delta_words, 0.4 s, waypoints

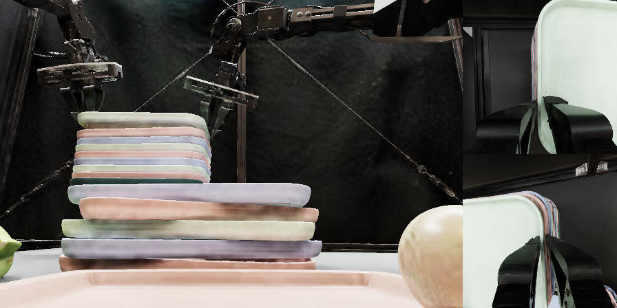R -49 -198 604, -27 85 45, 94 33 -6, 5. L -284 -207 556, 13 93 34, 99 -12 -5, 6. Camera 36, 0 -26 97, 100 -1 0

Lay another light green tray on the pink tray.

R right 1 up 6 cw 1 tipleft 1 close 5 L right 1 near 1 tipnear 1 cw 1 tipleft 1 close 6
